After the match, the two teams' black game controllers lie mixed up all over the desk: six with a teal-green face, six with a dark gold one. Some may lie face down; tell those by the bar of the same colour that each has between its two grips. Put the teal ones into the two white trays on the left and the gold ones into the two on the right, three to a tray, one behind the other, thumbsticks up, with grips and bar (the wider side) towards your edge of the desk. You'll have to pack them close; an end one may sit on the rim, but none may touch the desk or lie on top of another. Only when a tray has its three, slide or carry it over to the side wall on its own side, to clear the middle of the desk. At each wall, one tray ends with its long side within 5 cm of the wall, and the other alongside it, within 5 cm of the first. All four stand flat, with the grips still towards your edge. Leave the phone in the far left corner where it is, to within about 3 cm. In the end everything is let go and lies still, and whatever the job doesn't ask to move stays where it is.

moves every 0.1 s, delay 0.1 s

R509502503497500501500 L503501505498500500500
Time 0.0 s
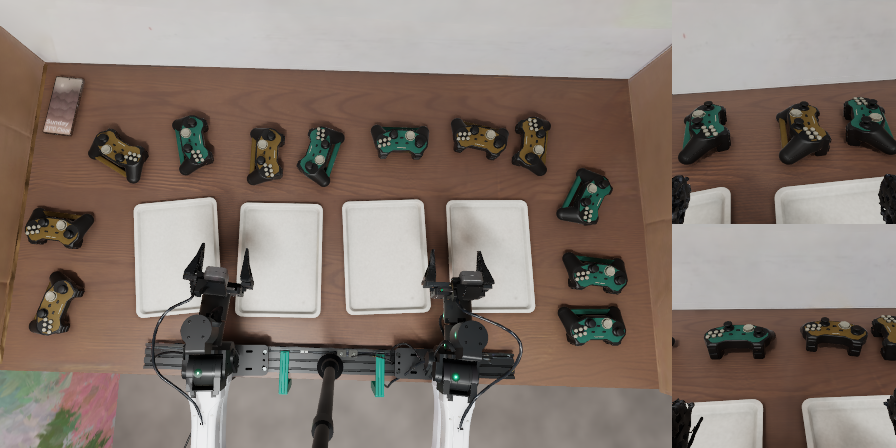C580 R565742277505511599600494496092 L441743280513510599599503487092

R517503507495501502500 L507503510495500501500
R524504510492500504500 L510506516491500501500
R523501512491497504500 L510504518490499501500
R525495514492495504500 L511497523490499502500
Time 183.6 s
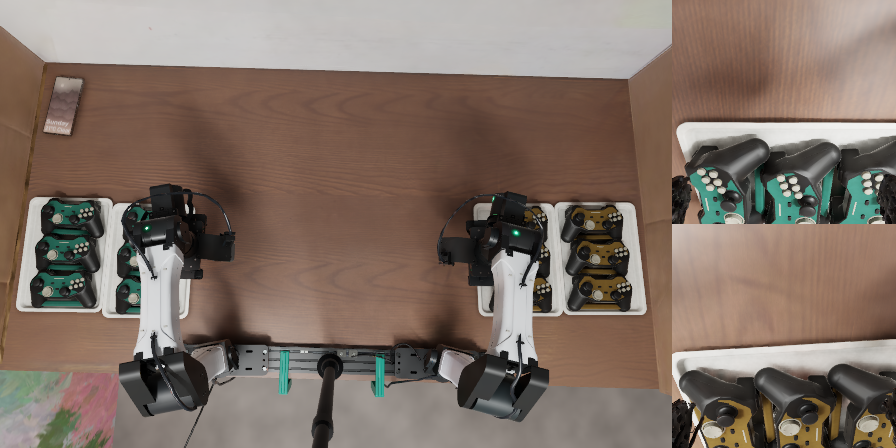C580 R579756275507600501502499600091 L421755280493600501497501400092

hold
hold
hold
hold
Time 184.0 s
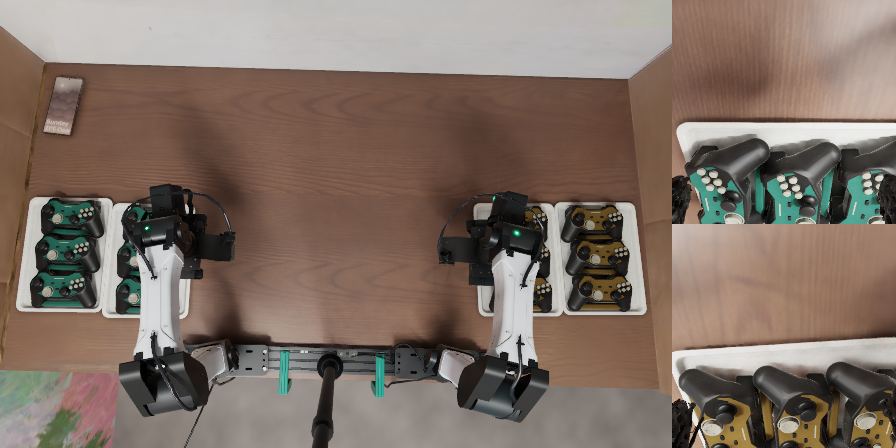C580 R579755275507600501502499600091 L421755280493600501497501400092

hold
hold
hold
hold
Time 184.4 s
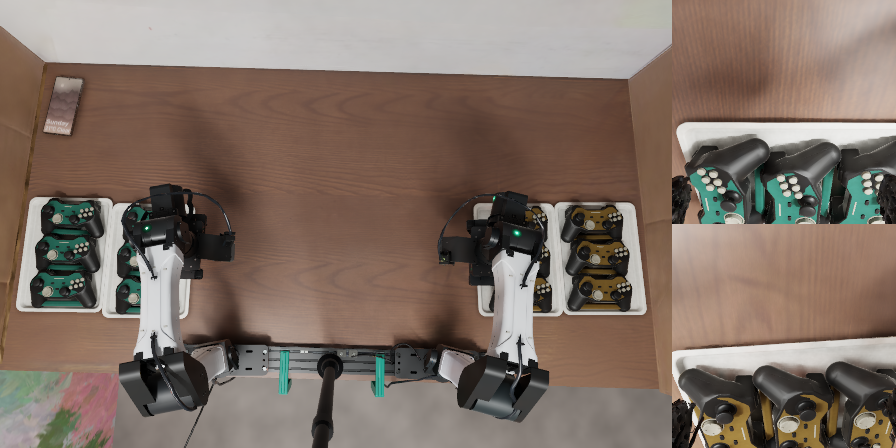C580 R579755275507600501502499600091 L421755280493600501497501400092

hold
hold
hold
hold
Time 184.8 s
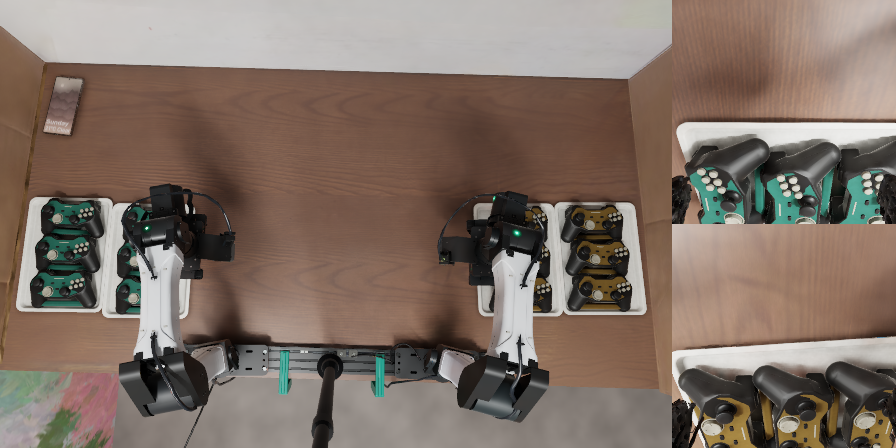C580 R579755275507600501502499600091 L421755280493600501497501400092

hold
hold
hold
hold
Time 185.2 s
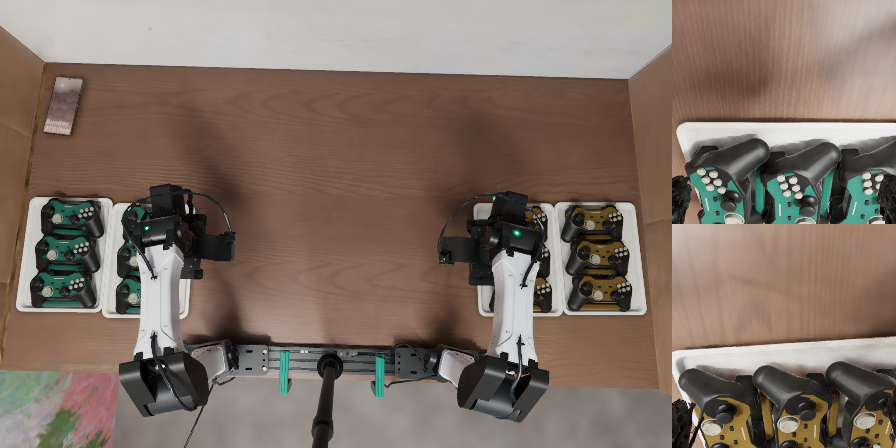C580 R579755275507600501502499600091 L421755280493600501497501400092

done
